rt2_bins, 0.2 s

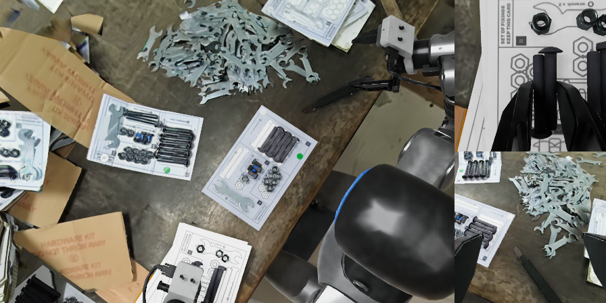R 163 -271 213, 74 35 -57, 39 -92 -6, 82. L 197 229 39, 13 -49 -86, -97 -26 1, 19. Camera 184 118 968, 11 -16 -98, -83 -56 0

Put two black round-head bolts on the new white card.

0 128 128 128 128 128 128 0 128 129 125 128 128 128 255
